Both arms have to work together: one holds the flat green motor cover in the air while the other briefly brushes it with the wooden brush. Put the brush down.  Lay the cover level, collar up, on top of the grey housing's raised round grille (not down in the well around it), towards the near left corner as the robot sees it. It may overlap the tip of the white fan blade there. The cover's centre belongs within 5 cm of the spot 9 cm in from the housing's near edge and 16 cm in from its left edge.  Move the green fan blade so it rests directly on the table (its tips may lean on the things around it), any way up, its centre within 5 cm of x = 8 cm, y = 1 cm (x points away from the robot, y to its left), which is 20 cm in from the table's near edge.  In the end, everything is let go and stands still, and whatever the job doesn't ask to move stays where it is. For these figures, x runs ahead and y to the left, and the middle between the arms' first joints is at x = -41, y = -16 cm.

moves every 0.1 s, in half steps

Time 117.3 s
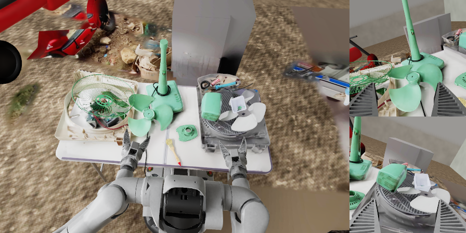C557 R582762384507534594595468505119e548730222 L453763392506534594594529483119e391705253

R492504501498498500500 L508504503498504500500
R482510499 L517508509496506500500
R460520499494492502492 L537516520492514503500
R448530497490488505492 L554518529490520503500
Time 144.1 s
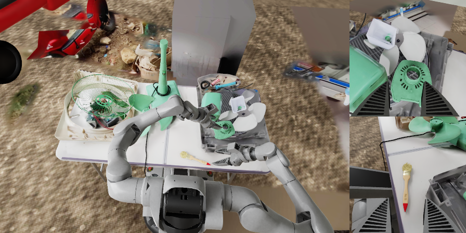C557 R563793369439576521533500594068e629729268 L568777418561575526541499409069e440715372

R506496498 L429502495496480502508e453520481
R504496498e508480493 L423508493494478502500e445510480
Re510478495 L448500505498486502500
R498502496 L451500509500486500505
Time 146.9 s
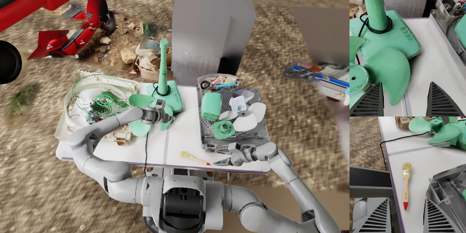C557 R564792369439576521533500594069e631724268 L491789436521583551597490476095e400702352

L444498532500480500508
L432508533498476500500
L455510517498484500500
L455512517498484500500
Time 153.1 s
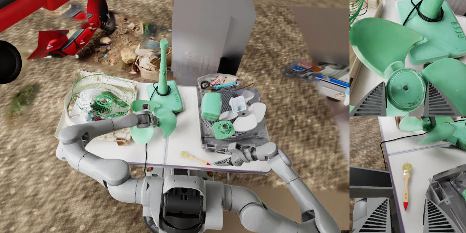C557 R564792369439576521533500594069e631724268 L467801434503587549599490511081e398690351

L518500443
L517500451500504500490
L519500451
L520500443500504500490e496482496
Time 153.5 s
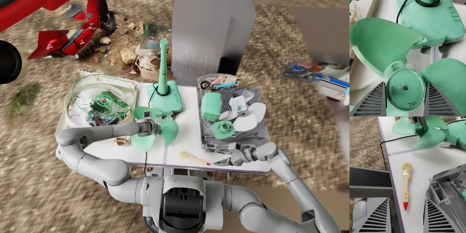C557 R564792369439576521533500594069e631724268 L470804420504588547599491508081e396690349

L522480468504504498490
L517484479504504496490
L514498473500502496490
L512504473
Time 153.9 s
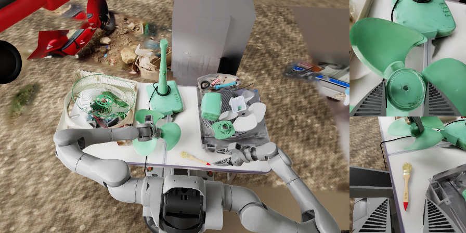C557 R564792369439576521533500594069e631724268 L474803414507588547599489506081e395689348

L509514481494502496490
L506514494494502494490
L502514498494500494490
L500514500494500496490e505484508
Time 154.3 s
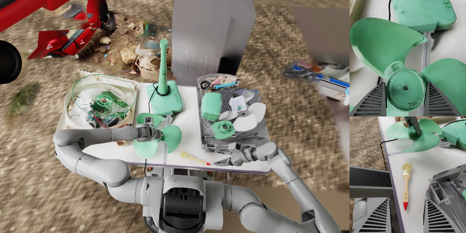C557 R564792369439576521533500594069e631724268 L475807410511590542599486506081e395688347

L498512502496500496490e507480512
L503498516500500496490
L503498516500498496490
L500506506498500498490
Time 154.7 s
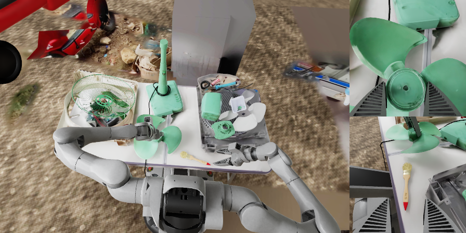C557 R564792369439576521533500594069e631724268 L475808411513591540598483507081e396686349

L500508502496500498490
L500508502
L500502504e507486508
Le507486508
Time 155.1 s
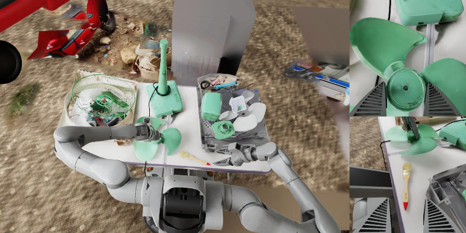C557 R564792369439576521533500594069e631724268 L475810410513592537598483507081e396685349

L505488516
L503494510
hold
hold
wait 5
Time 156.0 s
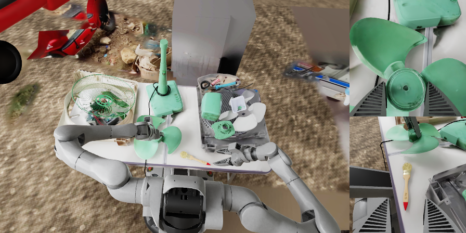C557 R564792369439576521533500594069e631724268 L475809411513591538598483507081e397684350

hold
L500504500
L500508500
L500512500
L500510500
L498510500e509490509
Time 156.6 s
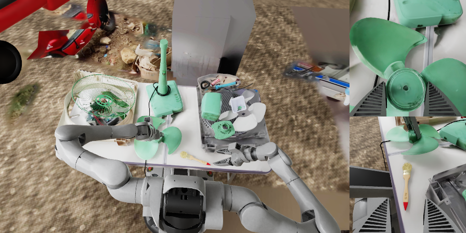C557 R564792369439576521533500594069e631724268 L475812410513592538598483507081e398685351

L498510500e509488511
L503498514
L503504508
L500510502
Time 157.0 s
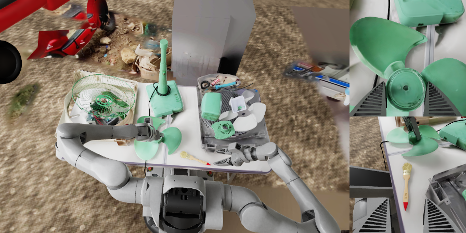C557 R564792369439576521533500594069e631724268 L475813412513591538598482507081e399684353

L500512500
L500500500
L500500500
hold
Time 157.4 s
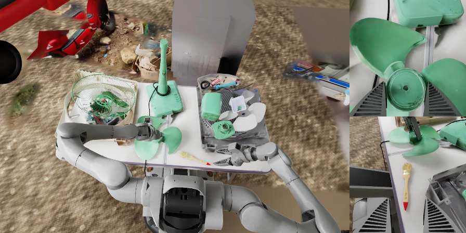C557 R564792369439576521533500594069e631724268 L475813412514591539598482507081e399684353

hold
L500500498500500500526
L500500498500500500526
L500500498500500500524
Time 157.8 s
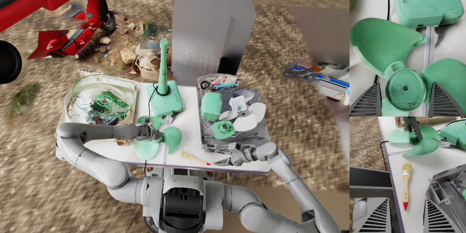C557 R564792369439576521533500594069e631724268 L475813412513591539598482507103e399684353

L500500498500500500505
hold
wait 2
L500494498
L500486498
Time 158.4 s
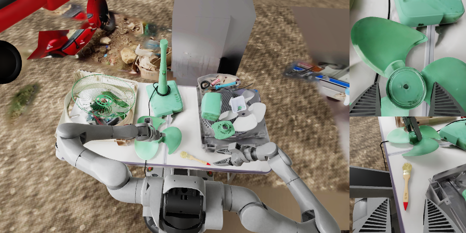C557 R564792369439576521533500594069e631724268 L475812411513591539598482508106e399683352

L498470496
L497458492
L495446488
L493440486e482464469
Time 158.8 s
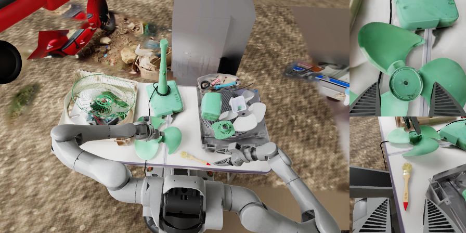C557 R564792369439576521533500594069e631724268 L474804409513592538598483508106e395680347

L487440483e477466459
L481434487
L475450480
L472462474
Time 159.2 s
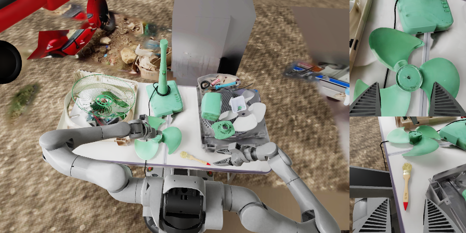C557 R564792369439576521533500594069e631724268 L470794405513591539598483507106e390677338

L479474479
L485482489
L492492495e497492486
Le502490498
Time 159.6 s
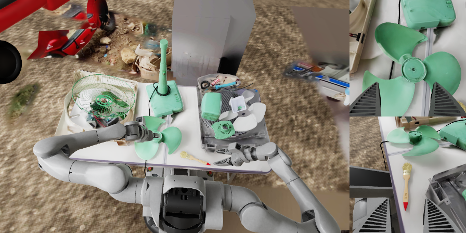C557 R564792369439576521533500594069e631724268 L467792400513592537598482508106e387678331

L501482522
L499494512
L498500506
L498500504
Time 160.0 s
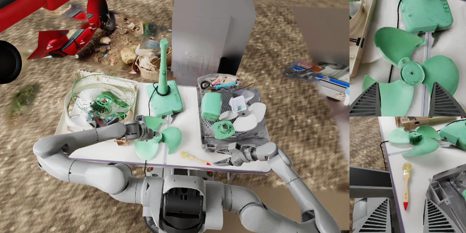C557 R564792369439576521533500594069e631724268 L467791402514591538598482507106e387676331

L498500504
L498500504
L498500504
hold
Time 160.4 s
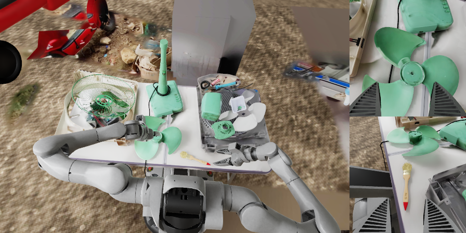C557 R564792369439576521533500594069e631724268 L467791402514591538598482507106e387676331

hold
hold
hold
hold
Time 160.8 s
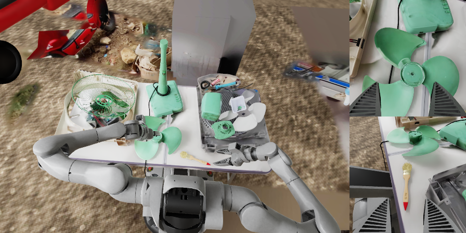C557 R564792369439576521533500594069e631724268 L467791402514591539598482507106e387676331

hold
hold
hold
hold
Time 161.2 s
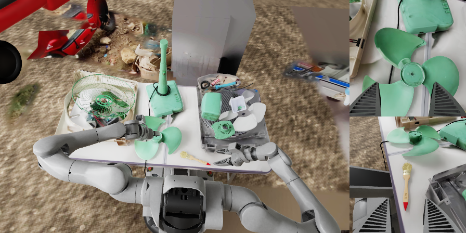C557 R564792369439576521533500594069e631724268 L467791402514591539598482507106e387676331

done
